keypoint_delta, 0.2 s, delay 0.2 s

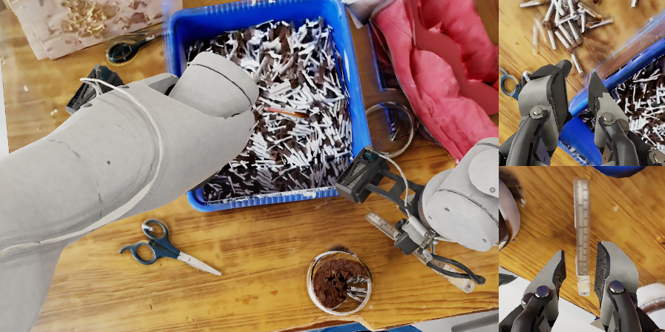R 219 903 207, -10 99 8, 62 0 78, 27. L -126 844 311, -33 92 20, 50 -1 86, 14. Camera 962, 0 95 31, 100 0 0

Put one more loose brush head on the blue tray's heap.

R500500500497500497503500504 L473529488487502483500501487
